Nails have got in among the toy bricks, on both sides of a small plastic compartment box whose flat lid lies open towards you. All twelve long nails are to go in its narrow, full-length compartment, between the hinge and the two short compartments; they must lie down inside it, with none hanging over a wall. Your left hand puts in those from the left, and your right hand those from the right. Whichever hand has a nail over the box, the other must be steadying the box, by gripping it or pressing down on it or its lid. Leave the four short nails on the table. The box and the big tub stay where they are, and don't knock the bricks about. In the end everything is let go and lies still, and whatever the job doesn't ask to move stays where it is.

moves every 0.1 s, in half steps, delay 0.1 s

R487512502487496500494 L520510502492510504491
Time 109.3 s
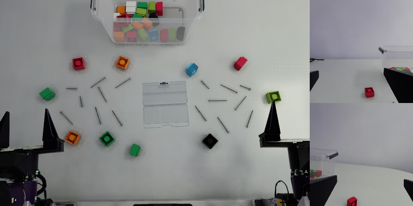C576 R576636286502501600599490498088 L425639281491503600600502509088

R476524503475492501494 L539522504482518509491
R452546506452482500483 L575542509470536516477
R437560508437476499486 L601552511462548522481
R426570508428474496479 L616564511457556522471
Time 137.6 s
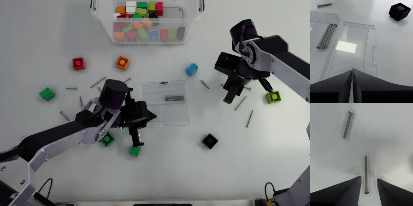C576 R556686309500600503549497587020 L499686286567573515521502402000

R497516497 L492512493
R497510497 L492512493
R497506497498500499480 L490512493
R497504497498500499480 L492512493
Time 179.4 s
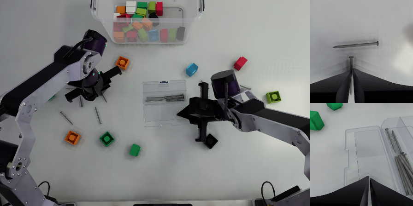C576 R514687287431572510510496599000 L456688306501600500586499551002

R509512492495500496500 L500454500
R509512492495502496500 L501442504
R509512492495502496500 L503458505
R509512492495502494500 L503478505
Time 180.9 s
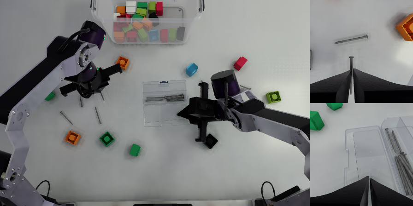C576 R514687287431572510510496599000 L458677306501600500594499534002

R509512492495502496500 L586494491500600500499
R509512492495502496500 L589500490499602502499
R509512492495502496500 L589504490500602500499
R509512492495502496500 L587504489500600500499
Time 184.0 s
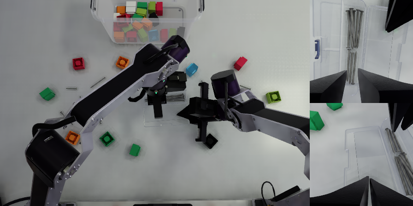C576 R515687287431572510510496599000 L499680300500600499514499401017

R509512492495502494500 L421480478500416500500
R509512492495502494500 L412488475500408500500
R509512492495502494500 L412490475502408501500
R509512492495502496500 L411492477502408501500
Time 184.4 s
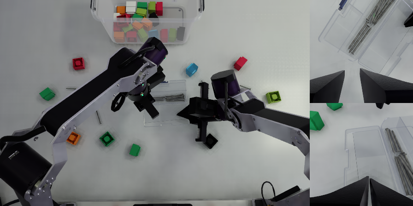C576 R515687288431572510510496599000 L485677296500600499566499425020

R509512492495502496500 L411492477503408499500
R509512492495502494500 L409492476503406499500
R509512492495502494500 L410494474503406499500
R509512492495502496500 L415496476500412500500
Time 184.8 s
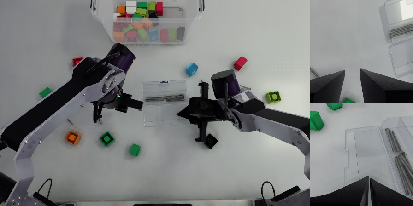C576 R515687288431572510510496599000 L469677292500600499598500482020

R509512492495502496500 L419498477500416500500
R509512492495502494500 L440502485503440499500
R509512492495502494500 L459504489503462499500
R509512492495502496500 L480502496500480500500
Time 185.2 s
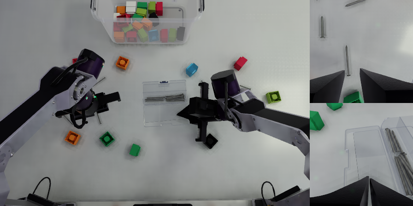C576 R515687288431572510510496599000 L455677288500600499595500530020

R509512492495502496500 L492500498500494500500
R509512492495502494500
R509512492495502494500
R509512492495502496500
R509512492495502496500
R509512492495502494500
R509512492495502494500
R509512492495502496500
R509512492495502496500 L498524506
R507512492495502496500 L498546514
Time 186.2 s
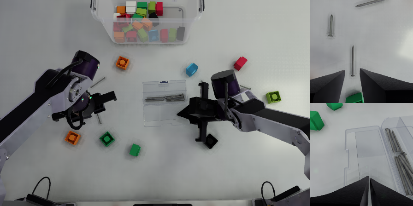C576 R515687288431572510510496599000 L454678288501600500594499535020

R507512492495500494500 L496554507
R509512492495500494500 L496552499
R509512492495502496500 L497536495
R509512492495502496500 L497524495
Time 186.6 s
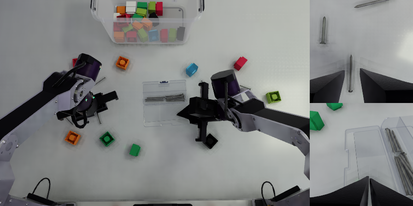C576 R515687288431572510510496599000 L454686290501600501593499536020

R507512492495502496500 L499512497
R507512492495500496500 L501508498
R509512492495500494500 L501504498500502500480
R509512492495502496500 L501502498500502500480
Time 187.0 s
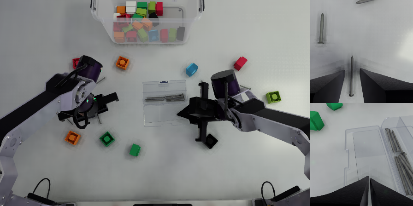C576 R515687288431572510510496599000 L453688290501600500593499536015

R509512492495502496500 L499486497498502499492
R507512492495502496500 L499470497
R507512492495502496500 L500452500
R509512492495502496500 L503442505
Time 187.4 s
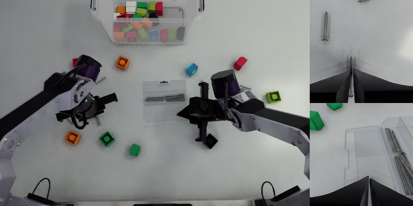C576 R515687288431572510510496599000 L453685289500600499594500535002

R509512492495500496500 L503460505
R509512492495500496500 L503482505
R507512492495502496500 L502494501
R509512492495502496500
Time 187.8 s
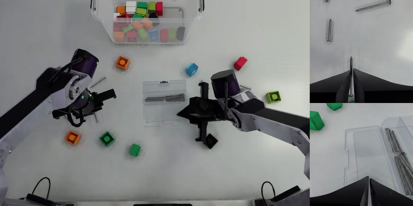C576 R515687288431572510510496599000 L453679290501600500594499535002

R509512492495502494500
R507512492495502494500
R507512492495502494500
R509512492495502494500
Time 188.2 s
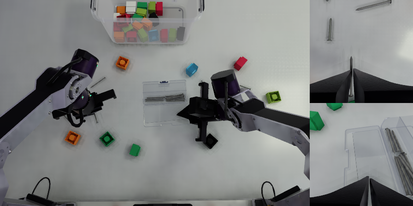C576 R515687288431572510510496599000 L453679290501600500594499535002

R511512493
R511512493497502495500 L515492505500518500499
R509512492495502494500 L531482509500536500499
R509512492495502494500 L557484518502562501499
R509512492495502494500 L579490522500584500499
R509512492495502494500 L589498523499592502499
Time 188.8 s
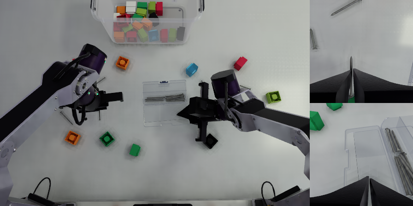C576 R515687288431572510510496599000 L460676292501600500600499503002

R509512492495502494500 L589504523499592502499
R509512492495502494500 L590506522499592502499
R509512492495502494500 L590508522499592502499
R511512493495502494500 L590508522499592502499
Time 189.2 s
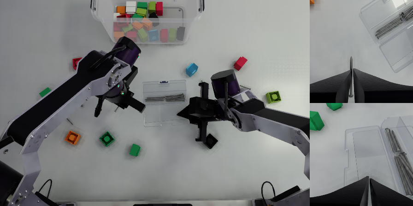C576 R515687288431572510510496599000 L477675296501600500580499440002

R511512493495502494500 L589508523499590502499
R509512492495502494500 L585510522499586502499
R509512492495502494500 L583512522499582502499
R509512492495502494500 L560520515499558502499
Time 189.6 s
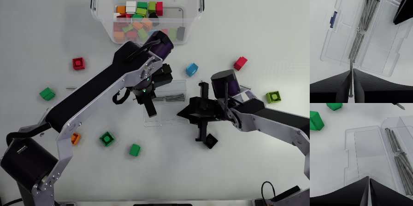C576 R515687288431572510510496599000 L493675300501600500528500404002

R509512492495502494500 L541524511499534502499
R509512492495502494500 L518538503499516502499
R509512492495502494500 L506550500
R509512492495502494500 L501546498
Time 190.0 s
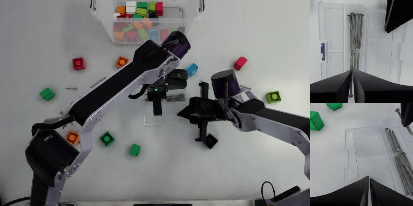C576 R515687288431572510510496599000 L500679302501600500506500400002

R509512492495502494500 L497538497
R511512493495502494500 L498522499
R511512493495502494500 L498510499
R509512492495502494500 L498506499
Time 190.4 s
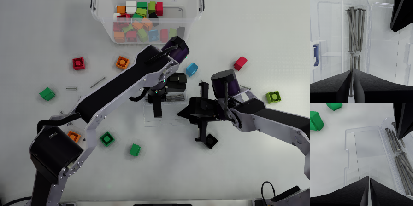C576 R515687288431572510510496599000 L500684301500600500506500400002

R509512492495502494500 L500504500
R509512492495500494500 L499504502
R509512492495502494500 L499504502
R509512492495502496500
R509512492
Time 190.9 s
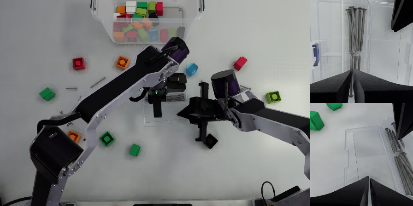C576 R515687288431572510510496599000 L500685301500600500506500400002

R509512492495500494500
R507512492495500496500
R507512492495502496500
R507512492495502496500
R507512492 L500500500500500500514
R507512492 L500498500498500499509
R507512492 L500478500498500499505
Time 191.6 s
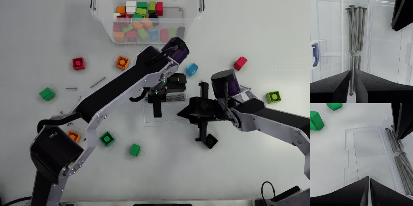C576 R515687288431572510510496599000 L500685301500600500506500400008

R507512492 L500460500
R507512492 L479454508500490500510
R507512492 L455456515503482499510
R507512492 L410468527501466498506
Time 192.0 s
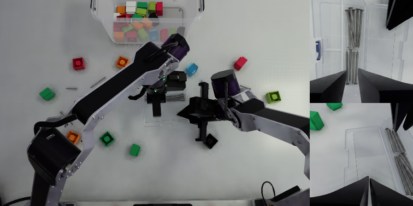C576 R515687288431572510510496599000 L498680301500600499508499400017

R507512492 L374478534500454500500
R507512492 L354486538500448500500
R507512492 L353492540500448500500
R507512492 L358494538500450500500
